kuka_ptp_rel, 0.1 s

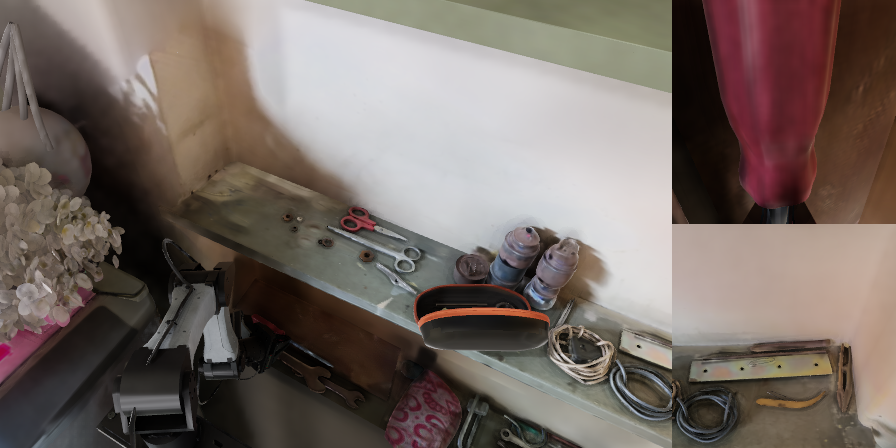R joints -18 52 66 -48 -16 -9, 276 -352 761, 84 1 -54, 0 -100 -2, 98. L joints 32 208 103 57 43 -64, 378 415 44, 78 -31 -55, 57 -3 82, 9. Camera -118 8 1149, 60 32 -74, 48 -88 1

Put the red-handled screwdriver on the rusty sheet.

R: GRIP(98.2)
L: PTP_REL {A1 0.02, A2 -0.06, A3 -0.10, A4 -0.02, A5 -0.03, A6 -0.01}
L: GRIP(0.0)
